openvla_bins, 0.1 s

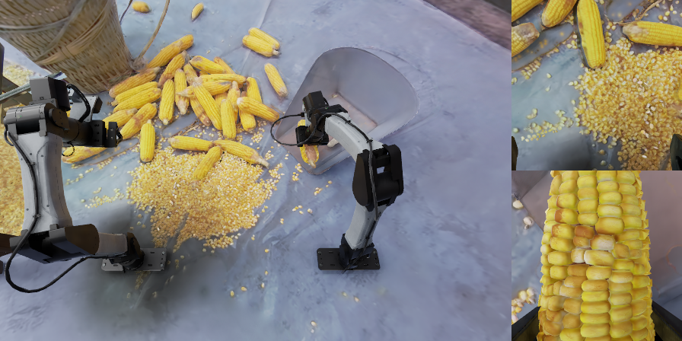R 189 -106 1025, -7 19 98, 99 -7 9, 59. L -433 -93 777, 0 1 100, 100 0 0, 97. Camera 972, 1 -46 -89

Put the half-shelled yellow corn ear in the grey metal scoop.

129 121 132 128 135 141 137 128 128 128 128 128 128 253
